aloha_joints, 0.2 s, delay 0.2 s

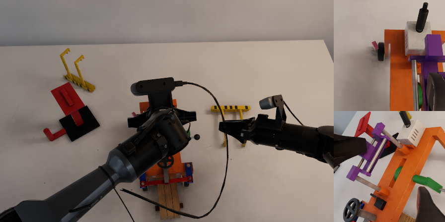R joints -3 93 -51 88 61 -77, 369 -128 184, 42 82 -38, 49 -56 -67, 22. L joints -52 105 -96 37 63 -64, 390 29 210, 64 5 -77, 8 -100 1, 10. Camera 15 26 813, 54 -2 -84, -3 -100 0
[-0.913, 1.839, -1.683, 0.648, 1.095, -1.122, 0.10, -0.049, 1.622, -0.895, 1.539, 1.060, -1.350, 0.22]

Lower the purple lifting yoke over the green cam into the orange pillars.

[-0.911, 1.845, -1.599, 0.678, 1.024, -1.185, 0.08, -0.049, 1.622, -0.895, 1.539, 1.060, -1.350, 0.22]
